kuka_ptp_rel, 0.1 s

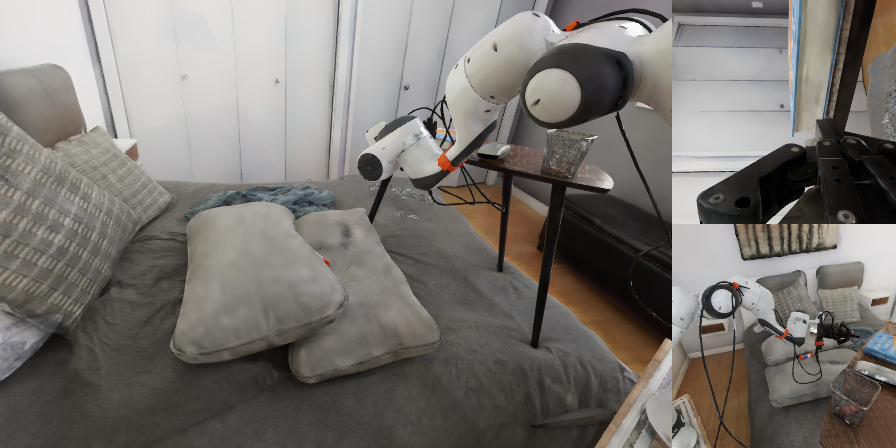R joints 14 53 -22 -79 -94 120 46, 816 -223 -11, 44 -90 -2, 0 2 -100, 0. Camera 81 647 245, 70 -56 -44, -60 -80 6

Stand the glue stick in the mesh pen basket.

PTP_REL {A1 0.50, A2 -0.50, A3 0.95, A4 -0.30, A5 1.30, A6 -0.41, A7 -0.02}
GRIP(0.5)
